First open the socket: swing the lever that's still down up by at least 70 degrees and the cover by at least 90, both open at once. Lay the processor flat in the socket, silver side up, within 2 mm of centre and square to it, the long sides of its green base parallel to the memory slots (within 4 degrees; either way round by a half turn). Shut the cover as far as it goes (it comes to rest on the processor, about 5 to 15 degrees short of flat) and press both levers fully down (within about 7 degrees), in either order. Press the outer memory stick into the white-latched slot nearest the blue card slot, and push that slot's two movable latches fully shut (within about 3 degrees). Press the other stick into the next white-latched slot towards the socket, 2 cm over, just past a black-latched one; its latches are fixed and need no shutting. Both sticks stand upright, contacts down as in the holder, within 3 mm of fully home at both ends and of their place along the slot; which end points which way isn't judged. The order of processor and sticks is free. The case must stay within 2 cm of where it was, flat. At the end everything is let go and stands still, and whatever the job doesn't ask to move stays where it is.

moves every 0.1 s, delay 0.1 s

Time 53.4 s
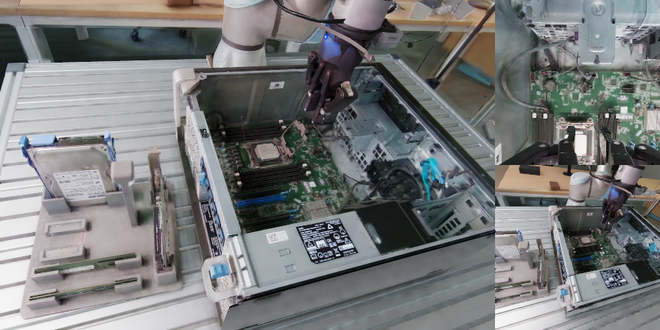C549 R552594364500600500528500404029

R511543503
R496535500
R485525497
R476513495
R470505493
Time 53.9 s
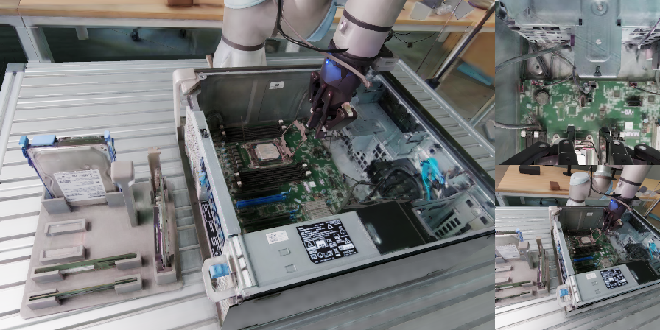C549 R552604363500600500528500404029

R466501492
R464500491
R463503491
R464507491
R465512491
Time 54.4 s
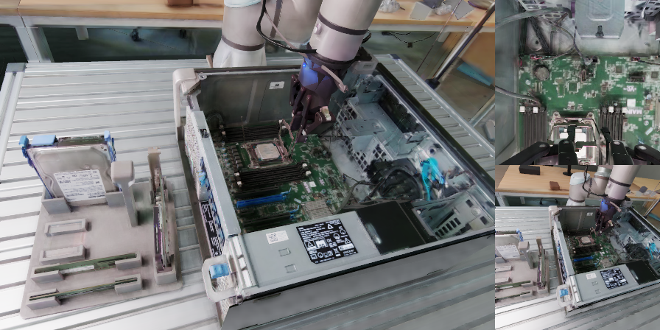C549 R542604360500600500528500404029

R467517491
R470522492
R473526493
R479526495
R484524497
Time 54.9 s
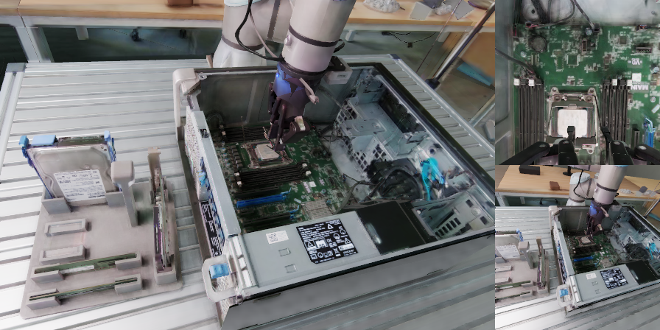C549 R532610357500600500528500404029

R489521498
R492519499
R495517500
R496516500
R498512501
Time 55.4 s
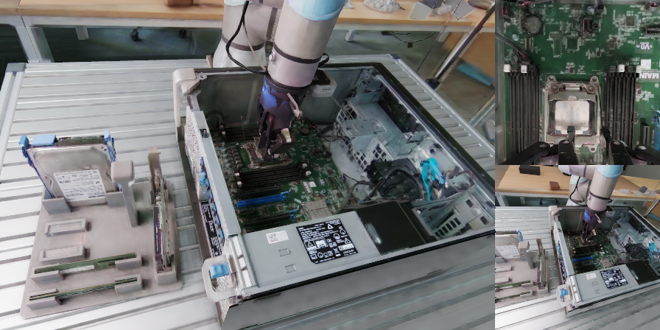C549 R529616357500600500528500404029

R499508501
R500505501
R501503501
R501502501
R501501501
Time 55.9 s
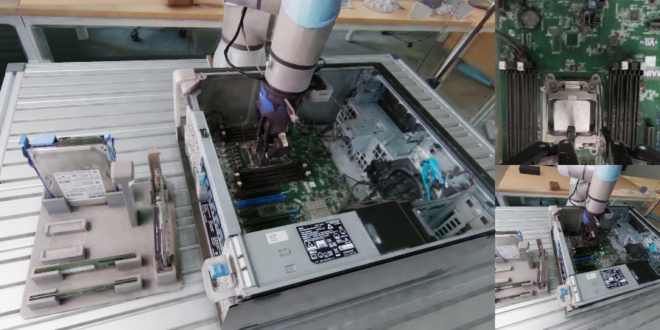C549 R529617356500600500528500404029

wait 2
R501494501
R500488501
R494470501
R487454501
R474448500
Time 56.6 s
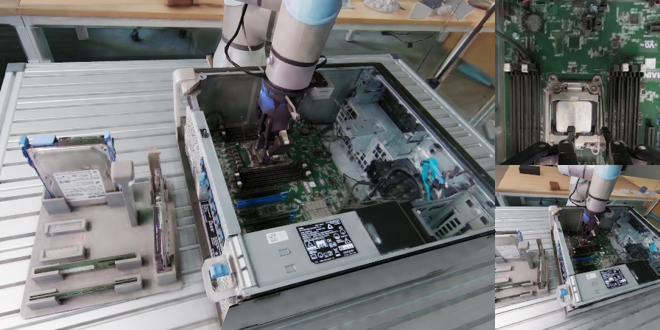C549 R528614357500600500528500404029

R463446500
R454458497
R447470494
R453485493500500500539
R461496493500500500539
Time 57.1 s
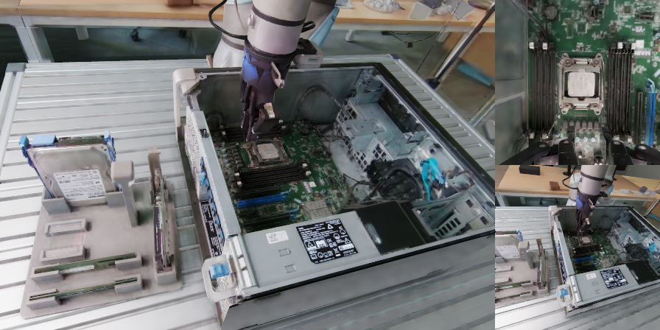C549 R517602356500600500528500404029

R474505496500500500539
R484511498500500500538
R492514500499500501524
R497517502500500500510
R507514504
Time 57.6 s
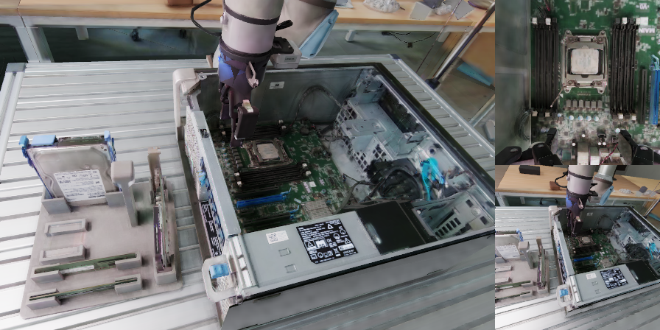C549 R510604356500600500528500404068

R515511506
R524506508
R530502509
R534501510
R536501510
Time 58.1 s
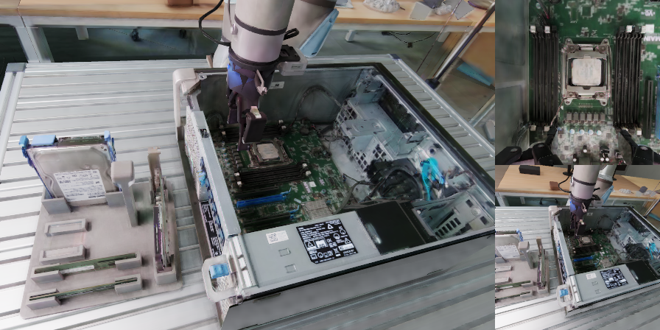C549 R516606358501600501528500404068

R536505511
R535509511
R533515510
R531520509
R527525508
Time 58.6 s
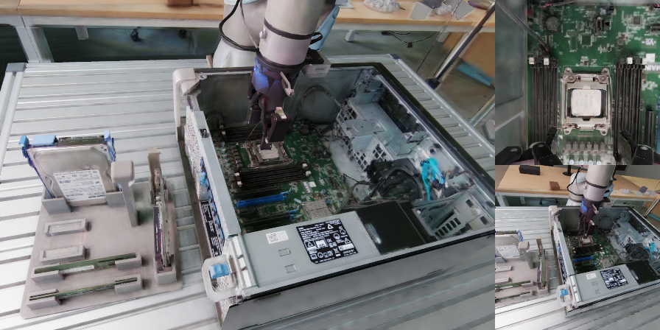C549 R527609361501600501528500404068

R523529507
R517528505
R512525503
R508521502
R505517501
